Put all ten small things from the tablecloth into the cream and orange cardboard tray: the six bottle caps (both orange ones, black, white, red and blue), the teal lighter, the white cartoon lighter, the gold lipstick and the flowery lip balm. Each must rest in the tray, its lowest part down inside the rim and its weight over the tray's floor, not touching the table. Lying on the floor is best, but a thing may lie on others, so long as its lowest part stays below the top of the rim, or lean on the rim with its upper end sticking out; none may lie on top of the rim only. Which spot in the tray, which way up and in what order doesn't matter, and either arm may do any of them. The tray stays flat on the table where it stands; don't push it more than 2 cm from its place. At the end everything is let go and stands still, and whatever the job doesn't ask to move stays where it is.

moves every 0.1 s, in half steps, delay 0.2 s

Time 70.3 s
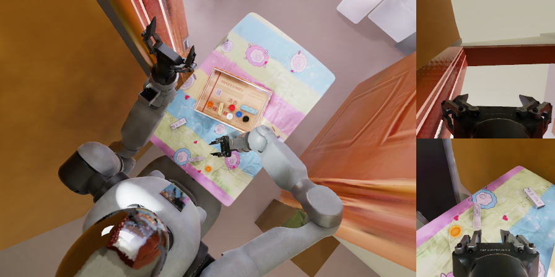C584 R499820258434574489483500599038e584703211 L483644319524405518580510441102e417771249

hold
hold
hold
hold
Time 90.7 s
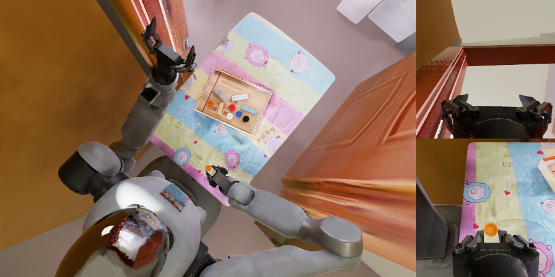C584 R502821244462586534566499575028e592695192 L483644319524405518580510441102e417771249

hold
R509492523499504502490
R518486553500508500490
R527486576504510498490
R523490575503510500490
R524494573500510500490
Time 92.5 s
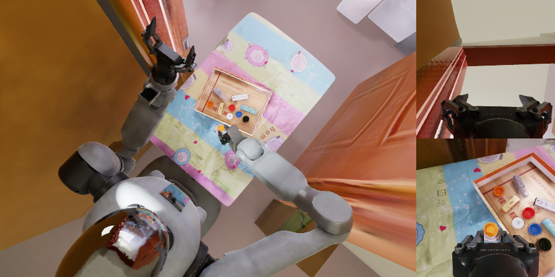C584 R518819294472587542584500554028e586696210 L483644319524405518580510441102e417771249

R525500572501512498490
R522500572502512501490
R521500571502510501490
R524500573500510500490e475504539
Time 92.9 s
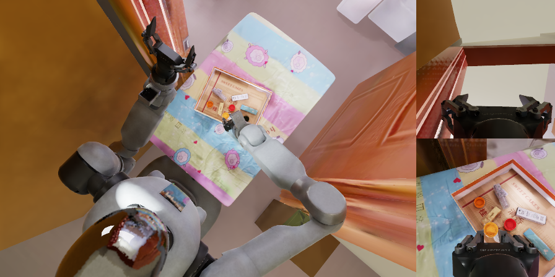C584 R523818308476586544588500548028e582698216 L483644319524405518580510441102e417771249

R522500572500510500490e473504540
R524500573501510498490
R525502572501512498490
R522512569500512500490
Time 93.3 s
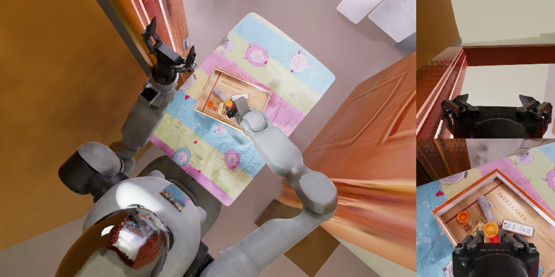C584 R528819322479586546591500542028e577700223 L483644319524405518580510441102e417771249

R521520568500512500490
R520538557500510500490
R515552547500508500490
R511550528
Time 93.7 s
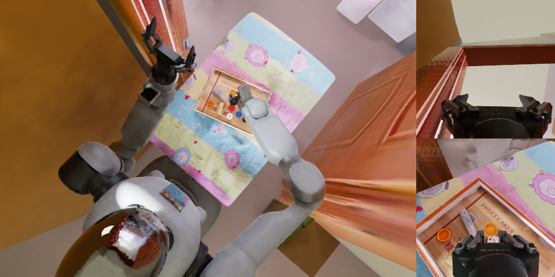C584 R532823334482586547594500535028e570705230 L483644319524405518580510441102e417771249

R507542514
R505524507501500498514
R502508504501500498514e498516496
R499500502500500500511e502510494
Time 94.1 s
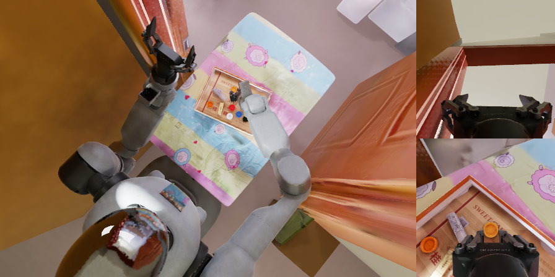C584 R533831338484586548595500532029e565711233 L483644319524405518580510441102e417771249

hold
hold
hold
hold
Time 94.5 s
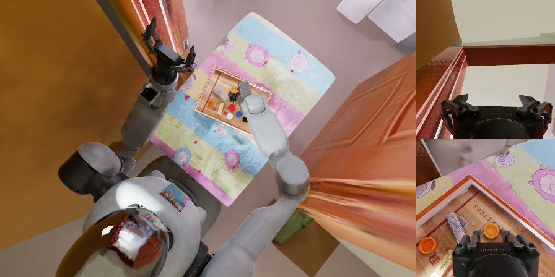C584 R533831339484586548595500533040e567710232 L483644319524405518580510441102e417771249

R504458493
R507414485
R511388475503498500539
R510392461503498500539
R511408441500498500528
R513414432500498500510
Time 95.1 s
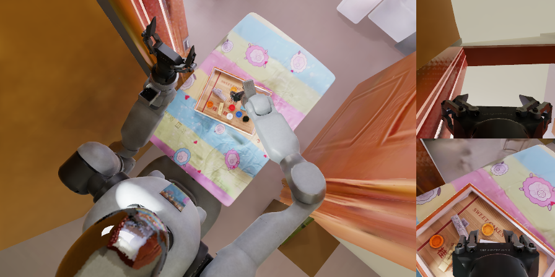C584 R536813333484587548595499532069e575700226 L483644319524405518580510441102e417771249

R507448458e527444468
R498480487e505468497
R495500496
R494502498
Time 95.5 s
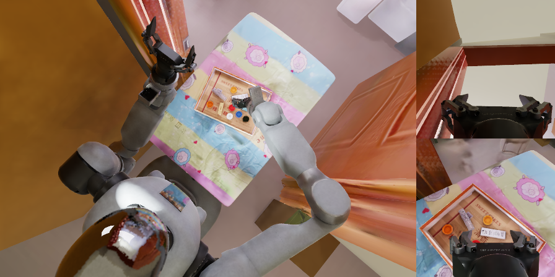C584 R539802325484586548595500532079e582690218 L483644319524405518580510441102e417771249

R496500499
hold
hold
hold
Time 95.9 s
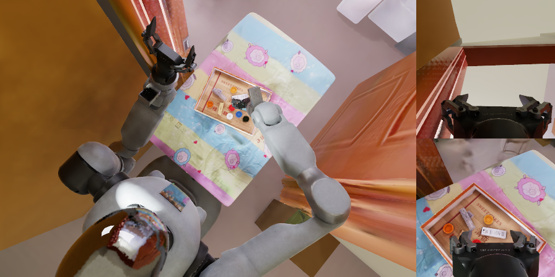C584 R538802324484587547595500533079e582690218 L483644319524405518580510441102e417771249

hold
hold
hold
hold
